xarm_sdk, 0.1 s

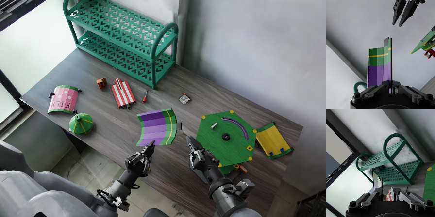R 402 171 308, 54 82 -20, 56 -52 -65, 19. L 356 281 226, 99 -3 12, 7 -68 -73, 7. Camera 62 53 1073, 43 28 -86, 54 -84 0
right.set_servo_cartesian([402.2, 170.6, 307.7, -107.5, -47.4, -20.2])
right.set_gripper_position(183)
left.set_servo_cartesian([356.1, 281.3, 225.8, -80.8, -42.7, -97.8])
left.set_gripper_position(69)

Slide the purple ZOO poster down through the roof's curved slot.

right.set_servo_cartesian([398.3, 174.6, 309.6, -107.1, -47.1, -20.4])
right.set_gripper_position(187)
left.set_servo_cartesian([356.2, 280.0, 225.9, -80.8, -42.7, -98.0])
left.set_gripper_position(0)
